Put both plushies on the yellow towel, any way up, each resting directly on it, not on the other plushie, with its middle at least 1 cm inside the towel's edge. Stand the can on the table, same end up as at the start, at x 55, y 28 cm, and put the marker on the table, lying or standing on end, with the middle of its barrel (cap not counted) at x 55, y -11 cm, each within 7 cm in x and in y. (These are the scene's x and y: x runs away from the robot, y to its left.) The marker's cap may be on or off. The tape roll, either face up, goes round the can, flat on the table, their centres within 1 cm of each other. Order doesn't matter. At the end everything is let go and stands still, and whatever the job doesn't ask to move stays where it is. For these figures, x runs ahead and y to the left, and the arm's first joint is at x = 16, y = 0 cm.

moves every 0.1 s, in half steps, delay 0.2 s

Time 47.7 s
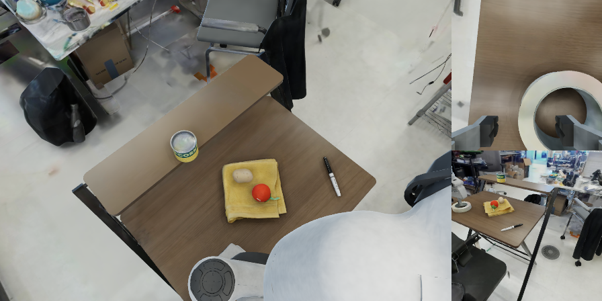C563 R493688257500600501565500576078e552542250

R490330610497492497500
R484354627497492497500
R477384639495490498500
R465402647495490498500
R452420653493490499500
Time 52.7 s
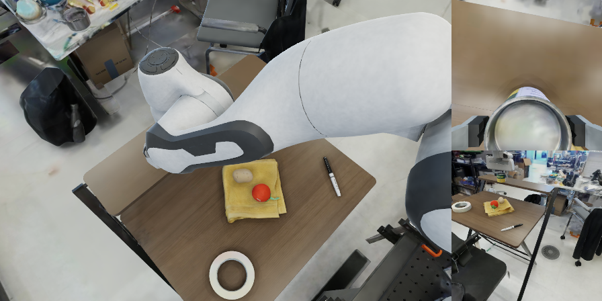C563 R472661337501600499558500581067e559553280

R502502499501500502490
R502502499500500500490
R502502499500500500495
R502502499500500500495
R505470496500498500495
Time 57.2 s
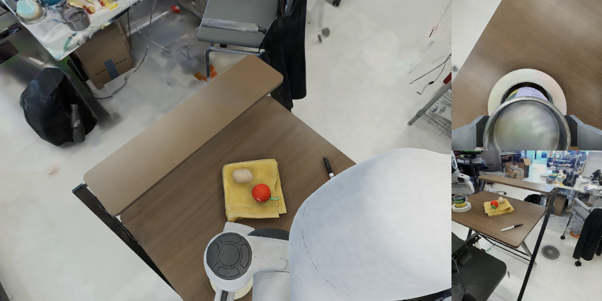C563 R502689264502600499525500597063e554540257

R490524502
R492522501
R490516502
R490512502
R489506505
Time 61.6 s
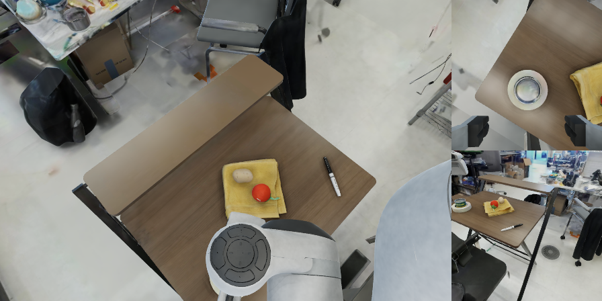C563 R504660263500600501525499597076e573519252

R520486496496498495500
R520486496496498495500
R520486496496498495500
R520486496496498495500
R520486496
R518486496
R515486500
R511490500
R504494500
R502500499
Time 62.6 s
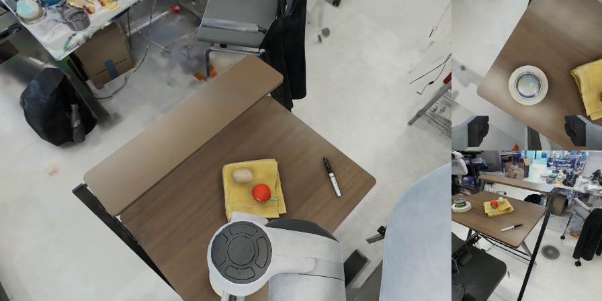C563 R506659262502600500525500597076e574518252

hold
hold
hold
hold
hold
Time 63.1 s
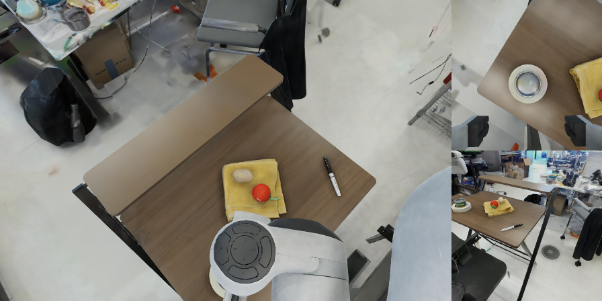C563 R507658262502600500524500597076e575517251

hold
hold
hold
hold
hold
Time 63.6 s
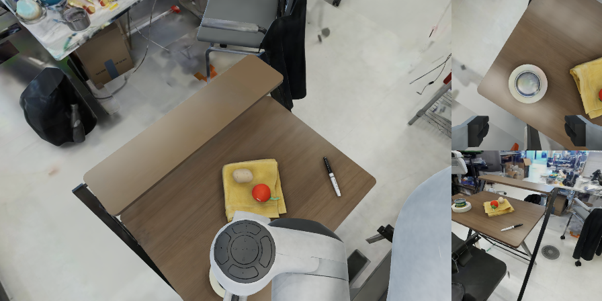C563 R507658262502600500524500597076e575517251

hold
hold
hold
hold
hold
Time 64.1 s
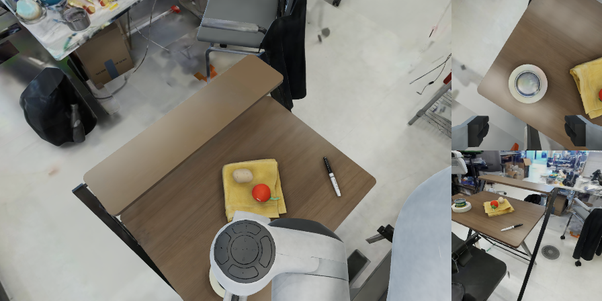C563 R507658262502600500524500597076e575517251

done
